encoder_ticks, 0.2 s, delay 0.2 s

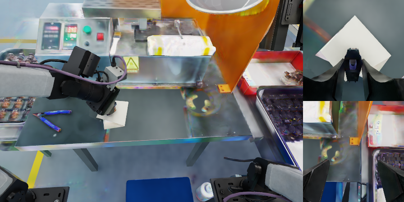R joints -16 58 76 -52 -13 -10, 275 -352 309, 84 1 -55, 2 -100 2, 87. L joints -31 91 47 -11 13 15, 287 108 37, 36 -47 -80, -77 -64 3, 29. Camera -78 -4 551, 60 -6 -80, -6 -100 3
1871,2713,2908,1460,1895,1932,87,1699,3080,2579,1920,2193,2221,29

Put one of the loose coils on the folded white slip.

1871,2713,2908,1460,1895,1932,87,1698,3087,2568,1970,2186,2216,12
